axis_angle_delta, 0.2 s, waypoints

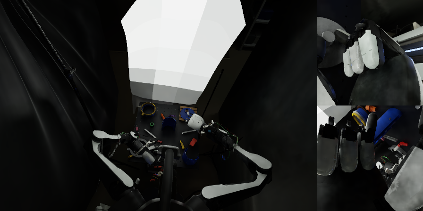R 483 -168 100, 2 28 -96, -49 -83 -26, 72, tips 36 120 70, 39 23 78, 22 74 4, 36 74 -10, 49 73 -28. L 289 28 24, 41 -64 -65, -83 -55 1, 16, tips 25 -91 82, 24 -47 84, 23 -73 23, 40 -70 12, 57 -68 2. Camera -108 38 1168, 56 4 -83, 11 -99 3

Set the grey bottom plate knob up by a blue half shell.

right position: 0.0 0.0 0.0; gripper: 6.9; thumb: 0.0 0.0 0.0; index: 0.0 0.0 0.0
left position: 0.3 -0.2 3.5; rotation: -0.48 -0.02 0.87 5.1; gripper: 0.0
